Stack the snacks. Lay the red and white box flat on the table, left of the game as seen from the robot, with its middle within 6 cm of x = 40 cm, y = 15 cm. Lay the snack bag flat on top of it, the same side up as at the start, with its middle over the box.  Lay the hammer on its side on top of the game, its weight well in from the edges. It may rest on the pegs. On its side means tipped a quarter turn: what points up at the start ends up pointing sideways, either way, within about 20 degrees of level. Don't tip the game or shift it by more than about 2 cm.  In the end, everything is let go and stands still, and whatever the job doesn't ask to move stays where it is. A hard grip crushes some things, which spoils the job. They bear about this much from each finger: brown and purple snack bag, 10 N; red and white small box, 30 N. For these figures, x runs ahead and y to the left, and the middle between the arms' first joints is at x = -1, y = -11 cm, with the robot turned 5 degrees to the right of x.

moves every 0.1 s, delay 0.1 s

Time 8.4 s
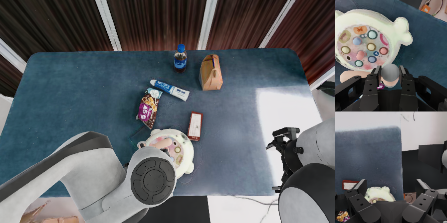C566 R559616265499600500493500400085e554530147 L480655278483592534406495465031e438523189

L515516495518504505490
L514520496518504504490
L510522499518504504490
L508521501518504504490
L506514500511503502490
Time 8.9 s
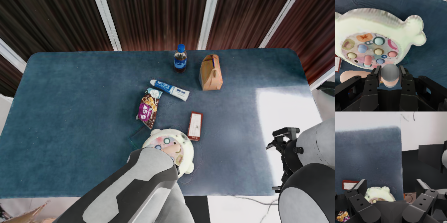C566 R559616265499600500493500400085e554530147 L485664276479574563404497472031e444524196

L503512500504501500490
L500510503
L500514501501500500490
L501513500
L502507500502501500490
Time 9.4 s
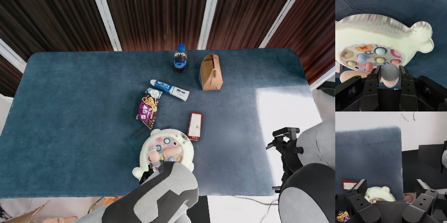C566 R559616265499600500493500400085e554530147 L486670276479571567404498472031e446526206

L502506500
L500508499
L500510499
L501508500
L500505500
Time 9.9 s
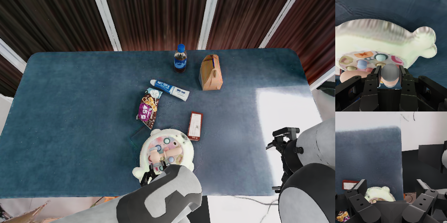C566 R559616265499600500493500400085e554530147 L486673276480571568404498473031e447527210

L500502500
hold
hold
L500501500499499500521
L500501500499499500521
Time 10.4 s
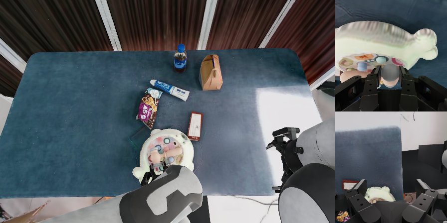C566 R559616265499600500493500400085e554530147 L486673276480571568404498473031e447528212

L499501500500500500521
L500501500500500500514
L500501499500500500506
hold
hold
